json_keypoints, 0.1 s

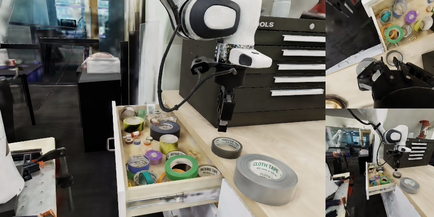R 566 -119 112, -1 -1 -100, 58 81 -2, 40. Camera 172 -532 355, 42 83 -35, 90 -44 5
{"arm": {"points": [567.7, -117.8, 231.9, 548.6, -143.7, 112.4, 583.6, -94.7, 111.4]}}

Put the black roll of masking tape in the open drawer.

{"arm": {"points": [586.9, -127.8, 216.0, 568.6, -152.0, 96.1, 604.7, -104.1, 95.9]}}
